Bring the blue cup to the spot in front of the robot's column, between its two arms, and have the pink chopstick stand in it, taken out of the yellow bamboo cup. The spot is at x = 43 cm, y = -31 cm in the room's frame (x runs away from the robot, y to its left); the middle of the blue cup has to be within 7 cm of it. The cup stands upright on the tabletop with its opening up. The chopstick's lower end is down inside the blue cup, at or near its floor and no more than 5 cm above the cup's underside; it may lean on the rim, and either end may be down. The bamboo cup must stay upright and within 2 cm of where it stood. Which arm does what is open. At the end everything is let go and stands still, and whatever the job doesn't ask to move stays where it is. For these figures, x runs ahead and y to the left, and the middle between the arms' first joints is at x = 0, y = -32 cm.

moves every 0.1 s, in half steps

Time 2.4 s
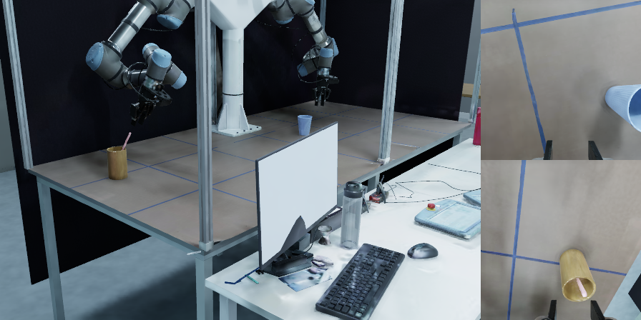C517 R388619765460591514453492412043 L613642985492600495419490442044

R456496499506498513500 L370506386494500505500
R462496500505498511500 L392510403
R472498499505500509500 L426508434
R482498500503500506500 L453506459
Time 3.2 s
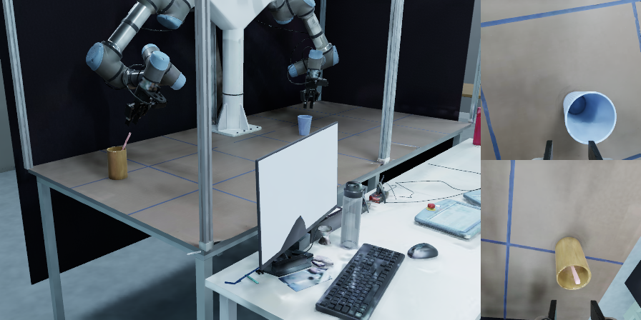C517 R382619765454588516453492412043 L597642970490599493419488443044

L504502504
L504500504
L504500504
L504500504
L504500504
hold
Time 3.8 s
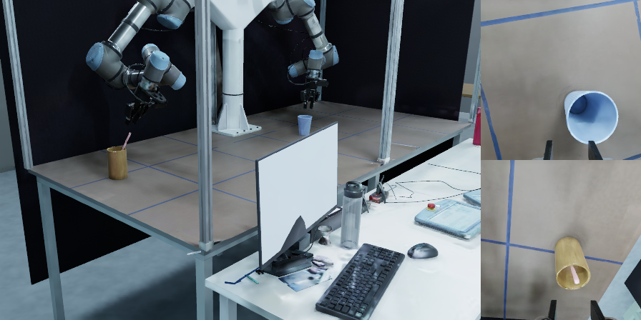C517 R382619765454588516454492412043 L597643971490599493419488442044

hold
hold
hold
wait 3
R501516494500500500484 L503510490500500500484
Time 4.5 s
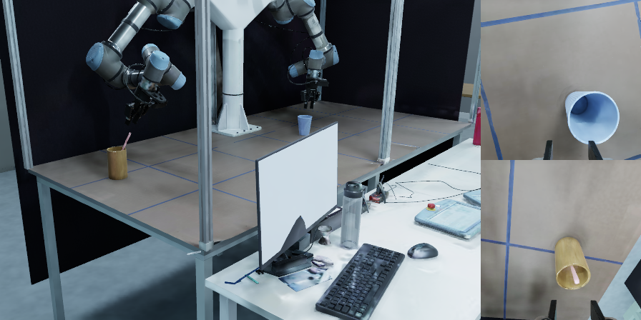C517 R382619765454588516454492412043 L598643971490599493419488443044

R502532486500500500484 L508522479500500500484
R494558485502500500484 L511544471500500500484
R486578483 L514564464
R477588493 L511576469500500500493
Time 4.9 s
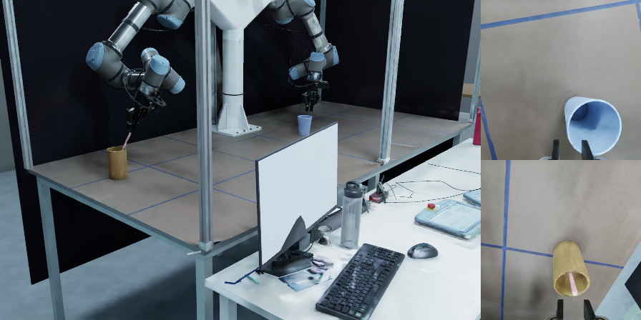C517 R382624763455588516454492412027 L599647968490599493419488443029

R466592502 L505582475
R467580508 L500574484
R469568510 L497566490
R477546509502502500472 L497546494500500500472
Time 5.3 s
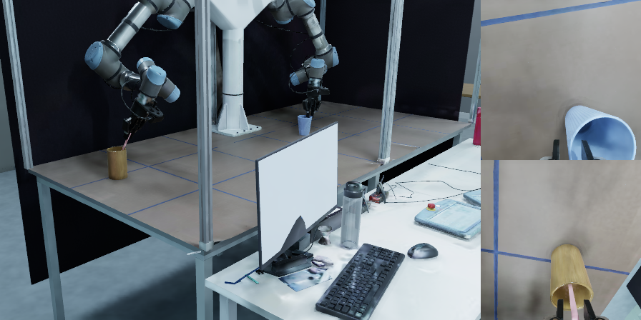C517 R379634763455588516454492412027 L599655965490599492419487443028

R485528506500502500472 L498530498500500500472
R490514503500502500472 L498518500502500500472
R494506503 L498510500
R500492500500500500488 L498500500502500500482
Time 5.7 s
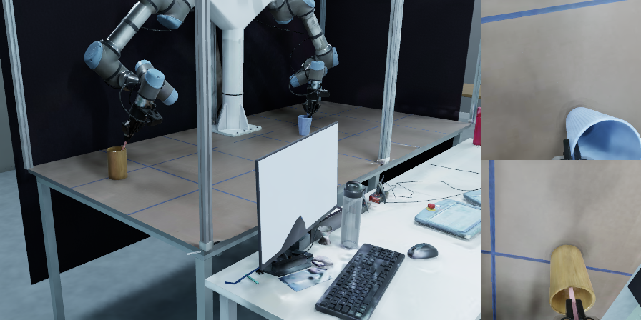C517 R377636763455588517453493412007 L599657965490599492419487443005

R502480500500500500492 L498490502502500500495
R510450497500500500492 L498476500500500500495
R519422492500500500492 L498462498500500500495
R529388489 L493448489
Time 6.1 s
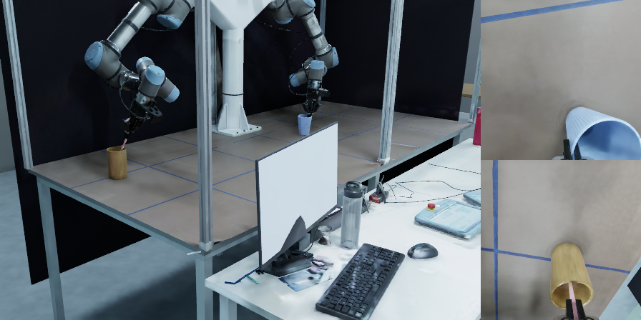C517 R378631763455588517453493412007 L599656965490599493419488442005

R537360486 L488442479
R541344487 L485448474
R543336489 L483456470
R538352498 L485468476
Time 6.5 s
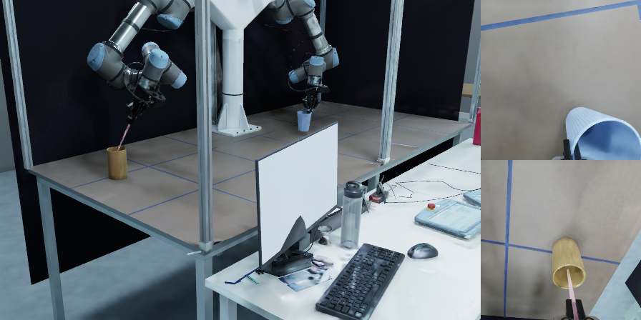C517 R383614762455588517453493412007 L597650963490599493419488442005

R533370504 L490478483
R523408505 L493484491
R515440506 L497490494
R508466503 L498492496
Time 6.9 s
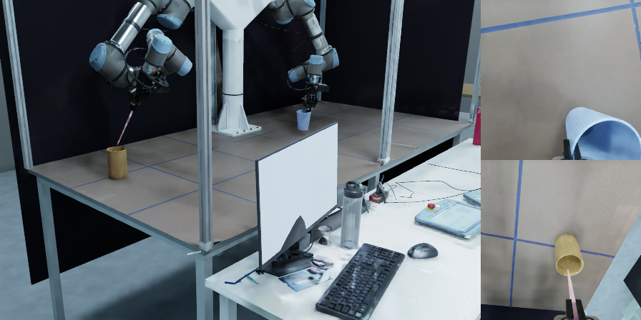C517 R386602762455588517453493412007 L597649961490599493419488442005

R504484502 L500494498
R502492500 L500496498
R500496500
hold
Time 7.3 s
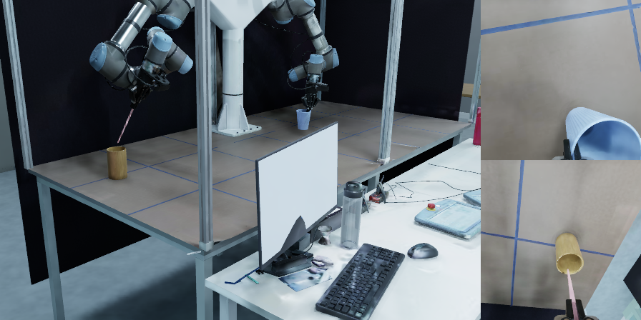C517 R387600762455588517453493412007 L596648961490599493419488443005

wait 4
R520500514 L488502481
R537500528 L477502460
R564502549 L457502426
R586502565 L445506402
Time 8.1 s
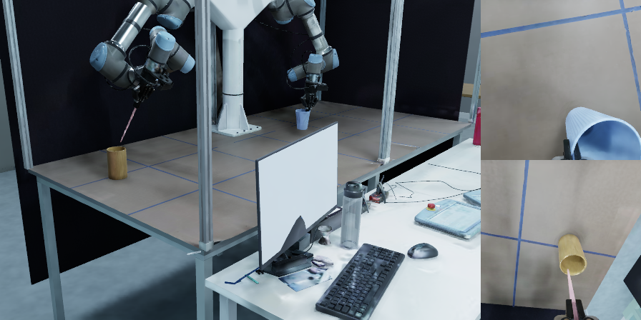C517 R391600765455588517453493412007 L594647956490599492419487443005

R608502582 L427506373
R626502597 L417506354
R645502610 L412508345
R661502621500500498492 L410510341
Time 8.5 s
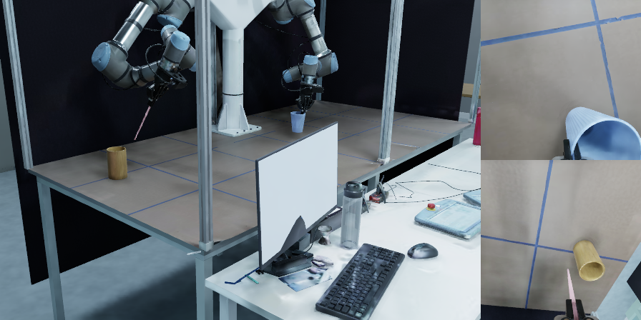C517 R405600775455588517453493412007 L585647939490599492419487443005

R670502630 L420526360
R676502635 L430544381
R679502639 L450554417
R681502639500500498492 L466558447
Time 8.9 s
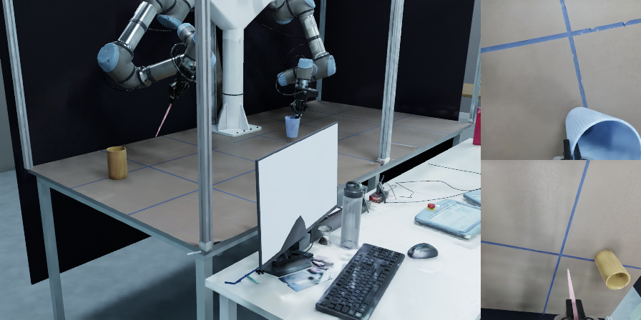C517 R426600791455588516453493412007 L577651925490599492419487443005

R681502641 L481550472
R681502641 L488540487
R681504641500500498493 L493528495502500500525
R681504641 L496518498502500500525
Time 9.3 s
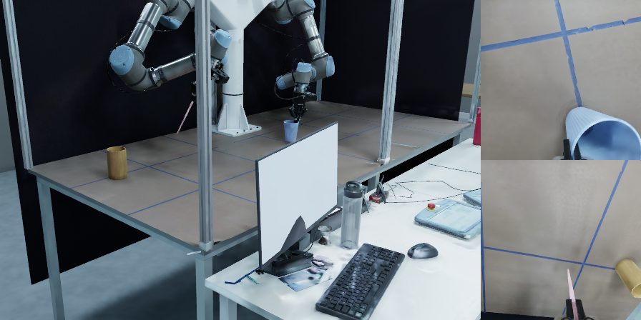C517 R448600807456588516453493412007 L575655922490599492419487443005

R681504641 L498512500502500500525
R681504641500500496493 L498510500502500500525
R681506641 L500480502500500500531
R681506641 L505452506500500500517
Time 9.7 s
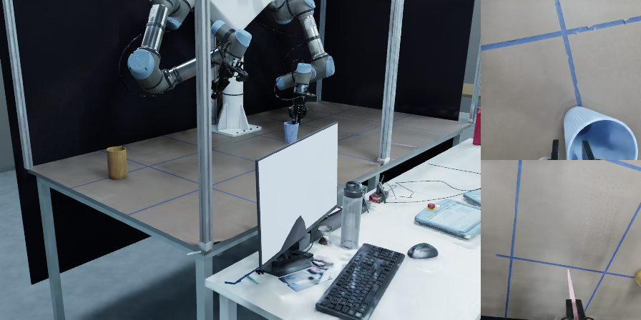C517 R470601823457589515453493412007 L575656922490599493419488443030

R679506641 L527416527500500500514
R679506641 L548384547500500500514
R681506641 L584396585500500500505
R681506641500502498493 L612418618
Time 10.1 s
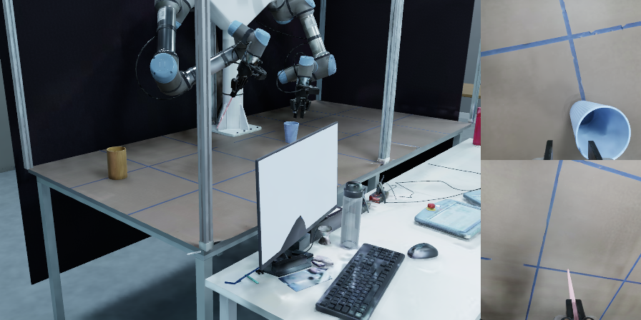C517 R491601840458589515453493412007 L580645927490599493419488443044

R681506641 L633442642
R681508641 L644458655
R681508643 L649466662
R681508643 L652470666
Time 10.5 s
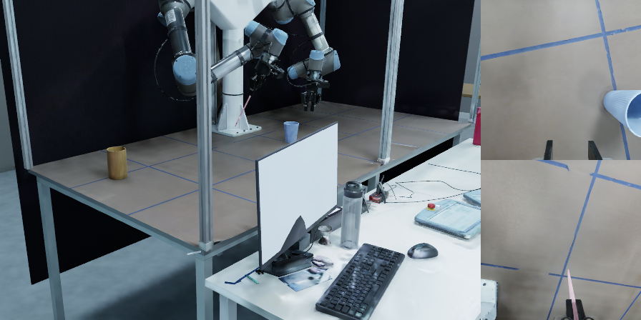C517 R513602856459590515453493412007 L597640944490599494419488443044

R681506643500500498493 L649470664
R681506643 L647472663
R681506641 L629474642
R681506641 L613476624
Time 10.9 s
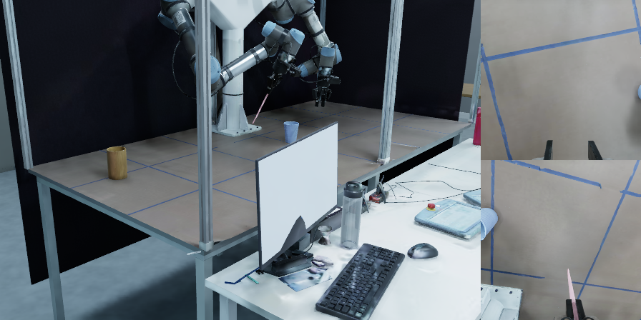C517 R535603872459590515453493412007 L614638963490599494419488443044

R681506641500500498493 L578482588
R681506641 L549486557
R674506637 L526490531
R670506634 L512492515
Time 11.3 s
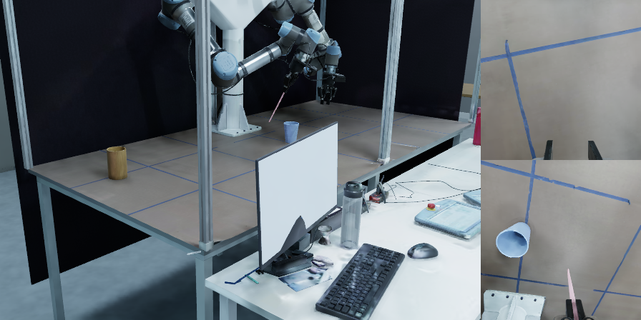C517 R557603888460590515453494412007 L622637972490599494419488443044

R655506623500500498493 L507492507
R644506613 L502494504
R624506597 L502494502
R608504586 L500496500
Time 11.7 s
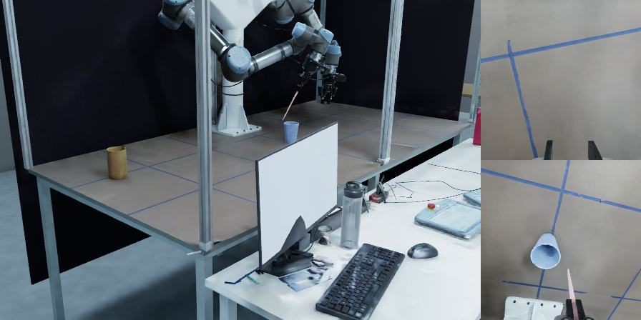C517 R574604902461591515453494412007 L622636972490599493419488443044

R586504571
R569504559498500498493
R547504541
R529502527
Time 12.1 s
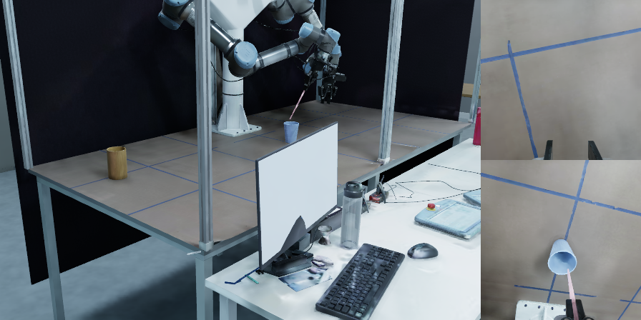C517 R583604909461591514452493412007 L622635972490599493419488443044

R516502516
R507502509
R503502506
R500502504
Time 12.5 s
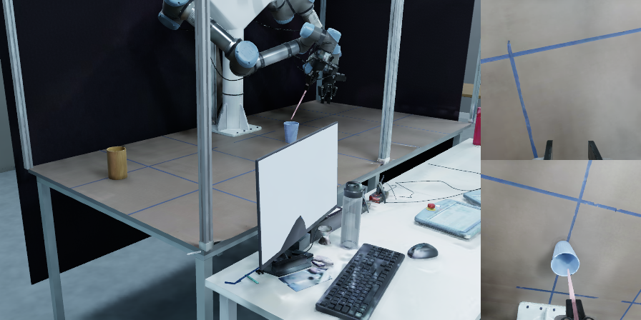C517 R585604910461591514452493412007 L622635972490599493419488443044

R500502504
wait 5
R500518502
R498536504
R495566509
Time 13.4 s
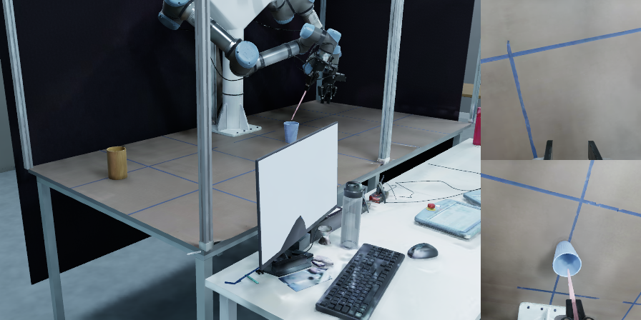C517 R585606911462591514453494412007 L622635972490599493419488443044

R491592507
R485614508500500498493
R481626506
R481626506
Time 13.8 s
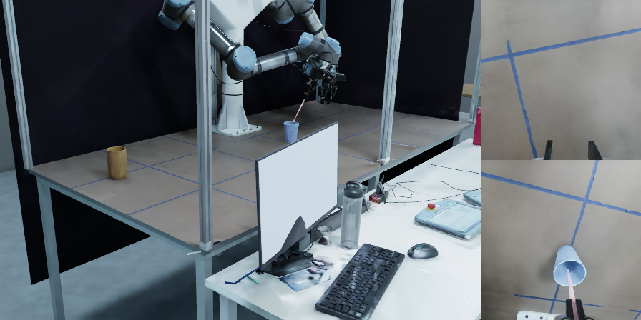C517 R584618912462591514453494412007 L622636972490599493419488443044

R478620504
R482600504
R484584502
R488558501
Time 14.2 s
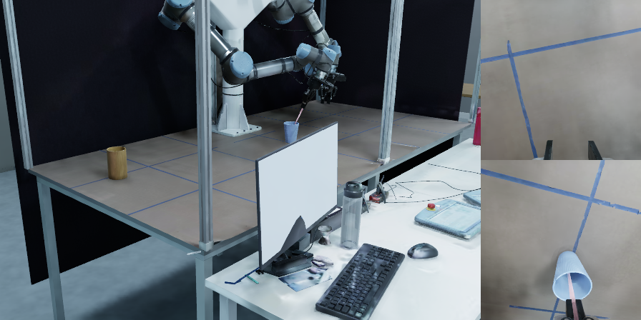C517 R582630913463592514453494412007 L622636972490599493419488443044

R492536499
R494522499
R496512496
R498508496
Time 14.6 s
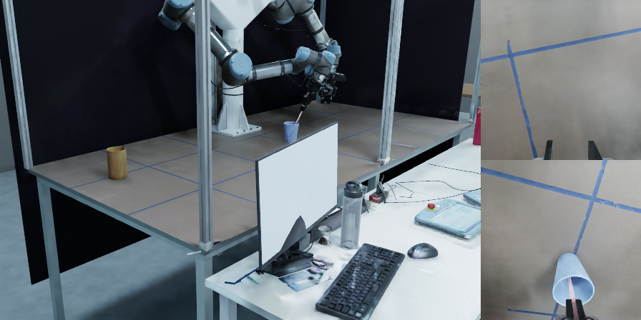C517 R581633913463592514453494412007 L622636972490599493419488443044

R498506496
R498504496
R498502498
hold
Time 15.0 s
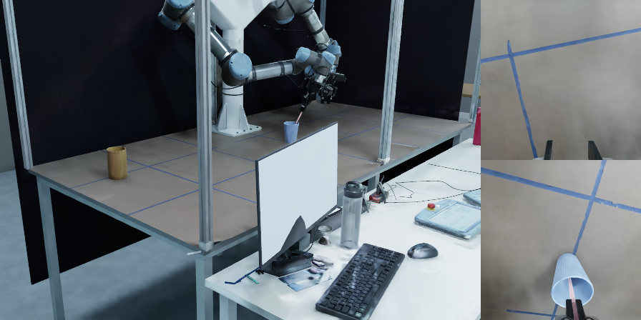C517 R581634913462592514453494412007 L622636972490599493419488443044

hold
hold
hold
R500498500500500500537
R500498500500500500537
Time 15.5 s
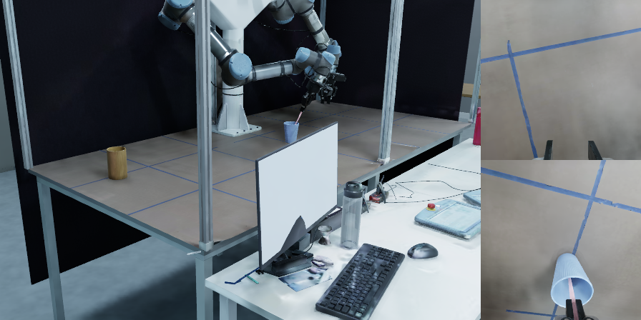C517 R581634913462592514453494412007 L622636972490599493419488443044

R502498500500500500537
R502498500500500500537
R510480497500500500523
R517462494500500500507
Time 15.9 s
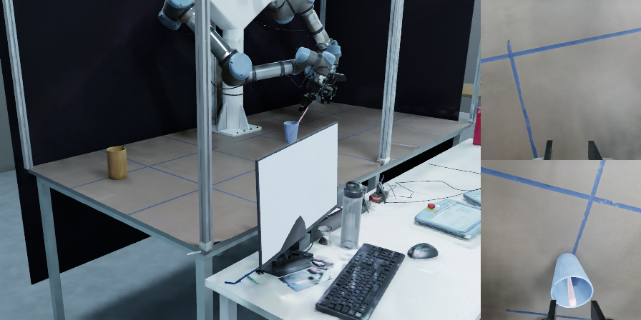C517 R581633913462592514453494412044 L622636972490599493419488443044

R531424488
R542390481
R525366473
R504350467
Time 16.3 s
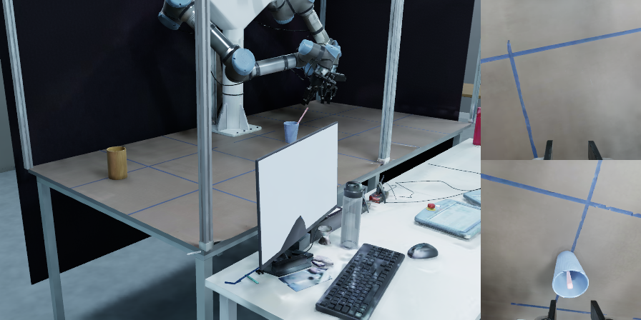C517 R584623911462591514453493412044 L622636972490599493419488443044

R484362466
R472376469
R475412477
R482442484
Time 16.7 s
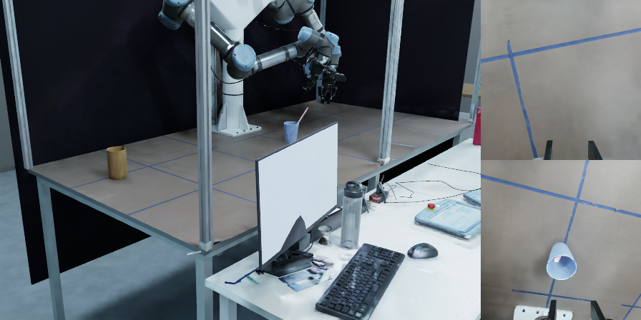C517 R582608908462591514453493412044 L622636972490599493419488443044

R491468491
R495484494
R498494496
hold
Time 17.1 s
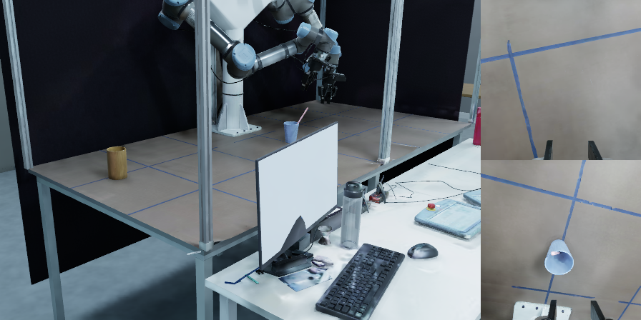C517 R581604907462592514453494412044 L622636972490599493419488443044

R502506498
R502506500
R502506500
R502506502
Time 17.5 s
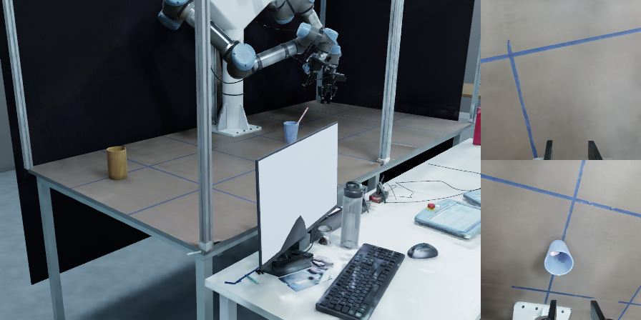C517 R581604906462592514453494412044 L622636972490599493419488443044

R502504502
hold
hold
hold
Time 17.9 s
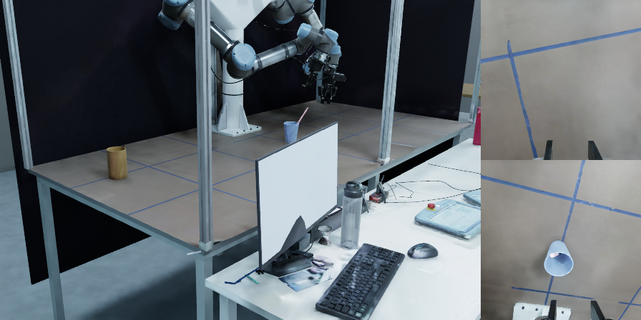C517 R581605906462592514452494412044 L622636972490599493419488443044

hold
hold
hold
hold
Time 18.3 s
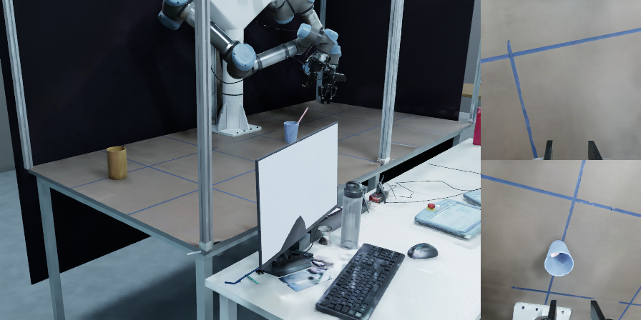C517 R581605906462592514452494412044 L622636972490599493419488443044

hold
hold
hold
hold
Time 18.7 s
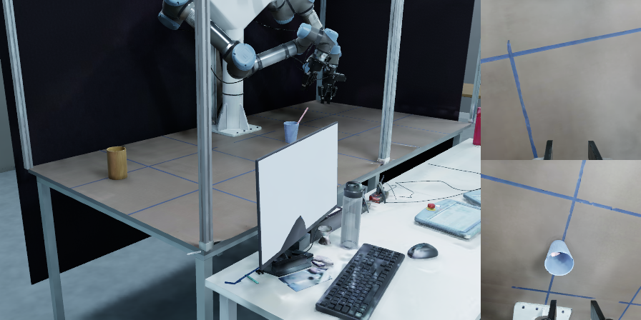C517 R581605907462592514452494412044 L622636972490599493419488443044

hold
hold
hold
hold
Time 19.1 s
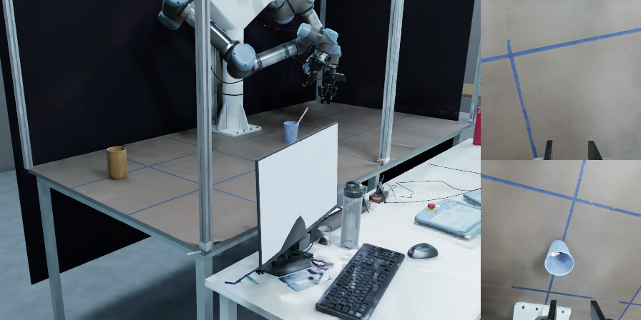C517 R581605907462592514452494412044 L622636972490599493419488443044

done
